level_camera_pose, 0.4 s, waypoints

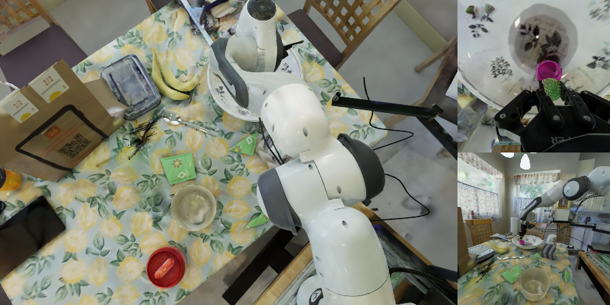R 39 978 510, -10 99 13, -82 -1 -57, 32. Camera 1060, 0 98 19, 100 0 0
R510744377490599513418499443032

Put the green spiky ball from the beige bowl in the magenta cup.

R510751375490599514418500443072
